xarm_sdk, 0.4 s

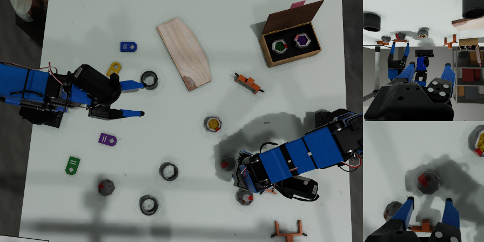R -98 -128 43, -4 5 -100, 98 -21 -5, 45. L 3 103 123, -2 -90 -44, 100 -2 -1, 49. Camera -118 1 722, 16 2 -99, 12 -99 0
right.set_servo_cartesian([-98.1, -127.8, 42.8, -177.3, -2.4, 77.7])
right.set_gripper_position(337)
left.set_servo_cartesian([3.3, 103.0, 122.8, -178.6, 63.7, 90.3])
left.set_gripper_position(363)

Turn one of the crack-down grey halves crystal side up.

right.set_servo_cartesian([-93.1, -109.6, 34.2, -179.9, 0.5, 74.9])
right.set_gripper_position(341)
left.set_servo_cartesian([3.4, 103.0, 122.9, -178.6, 63.7, 90.2])
left.set_gripper_position(370)
